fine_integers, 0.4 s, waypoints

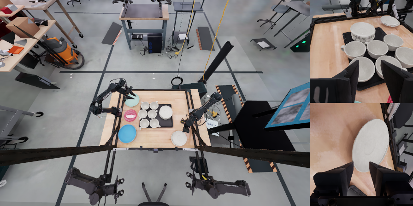R -188 -305 75, -54 32 -78, -67 39 63, 30. L 130 224 241, -27 -84 -47, -95 30 2, 32. Camera -301 4 1055, 41 0 -91, 0 -100 0
-18795,-30476,7525,13355,-23298,-8268,3010,12982,22408,24054,12810,-17253,7499,3166

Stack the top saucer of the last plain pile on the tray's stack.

-19002,-30425,4333,13346,-23297,-8236,3009,12969,22413,24047,12811,-17244,7490,3206
